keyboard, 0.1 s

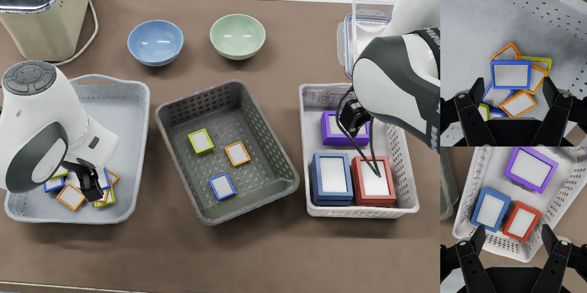R 270 688 423, 1 100 0, 91 -1 40, 77. L -264 811 375, -1 100 2, 34 3 -94, 75. Camera 858, -1 88 48, 100 1 0

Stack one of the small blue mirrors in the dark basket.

L> f1
